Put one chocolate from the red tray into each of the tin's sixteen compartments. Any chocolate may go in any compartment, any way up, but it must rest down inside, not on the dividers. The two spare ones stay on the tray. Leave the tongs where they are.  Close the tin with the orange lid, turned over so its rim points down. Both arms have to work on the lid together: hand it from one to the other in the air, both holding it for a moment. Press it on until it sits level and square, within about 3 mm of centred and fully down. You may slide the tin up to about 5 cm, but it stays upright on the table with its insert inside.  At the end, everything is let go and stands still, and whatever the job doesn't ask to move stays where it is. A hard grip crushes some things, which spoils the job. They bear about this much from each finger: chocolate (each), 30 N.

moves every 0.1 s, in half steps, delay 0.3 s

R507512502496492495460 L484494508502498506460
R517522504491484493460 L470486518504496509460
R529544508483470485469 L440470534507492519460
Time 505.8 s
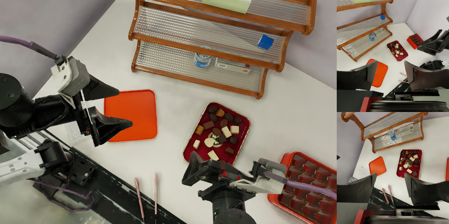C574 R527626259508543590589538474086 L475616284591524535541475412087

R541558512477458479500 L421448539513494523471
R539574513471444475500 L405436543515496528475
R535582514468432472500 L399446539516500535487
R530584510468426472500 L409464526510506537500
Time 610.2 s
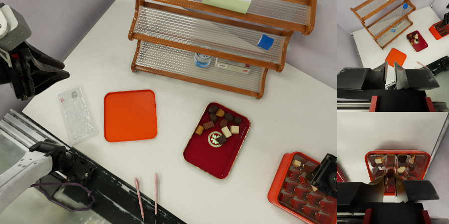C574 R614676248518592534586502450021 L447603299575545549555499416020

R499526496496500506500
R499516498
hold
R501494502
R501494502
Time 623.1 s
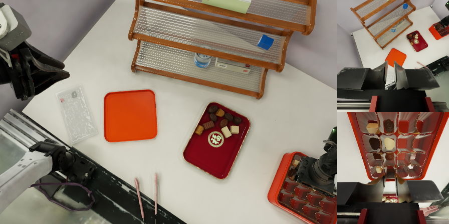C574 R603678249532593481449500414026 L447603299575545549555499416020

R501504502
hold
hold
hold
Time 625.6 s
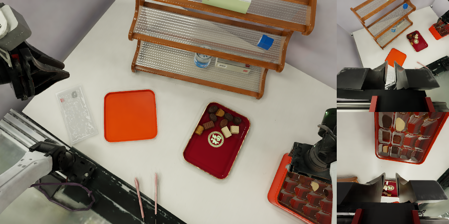C574 R590665259531595490467501406031 L447603299575545549555499416020

R354524588495444532500
R353522587495444532500
R354526584495444532500
R356532581493446533500
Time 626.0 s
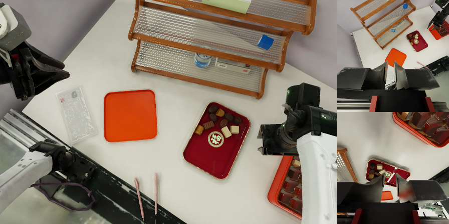C574 R570665273521598498494499400031 L447603299575545549555499416020

R378554562492454529500
R399570543492464524500
R437574514492478518500
R465566509494490513500
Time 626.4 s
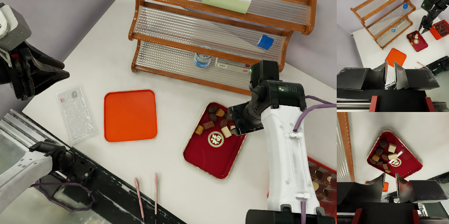C574 R550668289509600503522501403031 L447603299575545549555499416020

R482548509499496509500
R486536508498498507500
R488530507498498505500
R487524505498498505500
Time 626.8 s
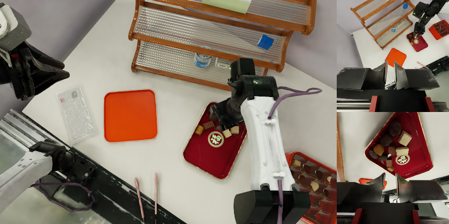C574 R541676291502600500534499406031 L447603299575545549555499416020

R488524502496500506500
R488524502496500506500
R490522502495500504500
R492518501
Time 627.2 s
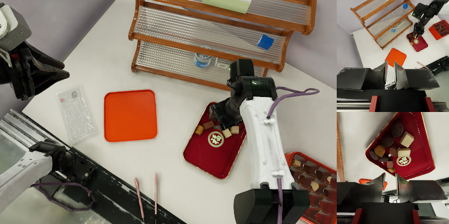C574 R541677292502600501534500406031 L447603299575545549555499416020

R494506502
R495494504
R496490506
R498490505
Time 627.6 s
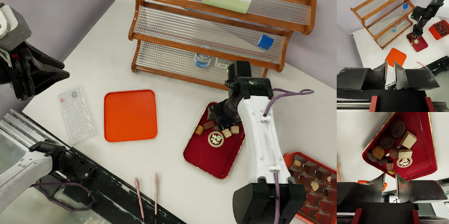C574 R540681291500600498534498406031 L447603299575545549555499416020

R500490504
R501492504
R503494501
R503494501
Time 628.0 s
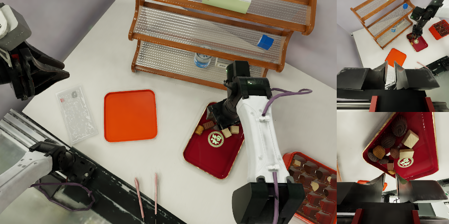C574 R540681292499600499534499406031 L447603299575545549555499416020

R502496499
R502496499
R502496499
R502496499
R502496499
R502496499
R502496499
R502496499
R502496499
R502496499
R501506508504500500506
R500516517509500501506
R500526511508500499505
R499534503504498499500
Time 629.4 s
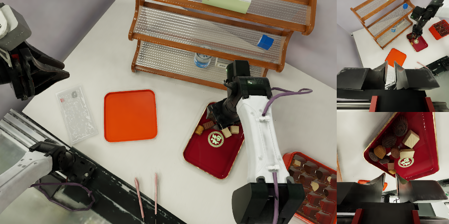C574 R540681292499600499535499406031 L447603299575545549555499416020

R499530496
R497524499502498499500
R499522498
R499522496500498500500
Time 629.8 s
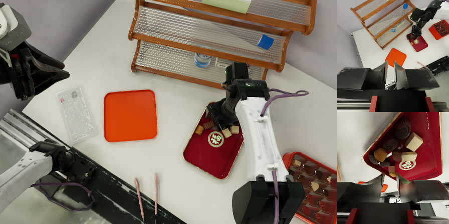C574 R540684293499600501534501406036 L447603299575545549555499416020

R499518496
R498516494
R499516492498498501500
R498514490
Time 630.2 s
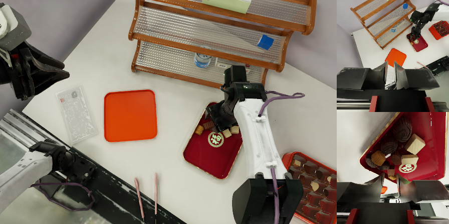C574 R540687292500600500534501406036 L447603299575545549555499416020

R497508493
R498508494
R498506494
R498504494
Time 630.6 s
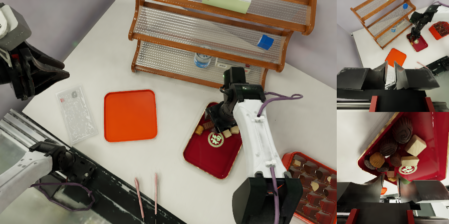C574 R540689292500600500534500406036 L447603299575545549555499416020

R497504493
R498504494
R499500496
hold
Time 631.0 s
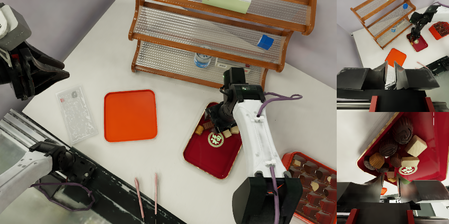C574 R540690292500600500534500406036 L447603299575545549555499416020

hold
hold
hold
hold
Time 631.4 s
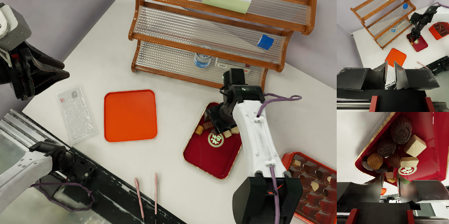C574 R540690291499600500535500406036 L447603299575545549555499416020

hold
R497502499498500501494
R497502499498500501494
R500502500498500501488
R499502503500500500488
R499502503500500500488
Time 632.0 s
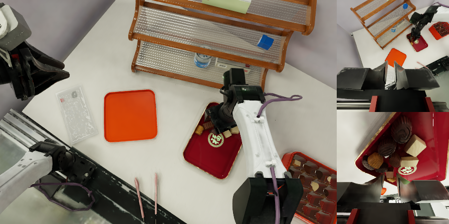C574 R539690291499600500535500406033 L447603299575545549555499416020

R501502502499500498490
R501502502499500498492
R501502502499500498494
R501502502499500498494
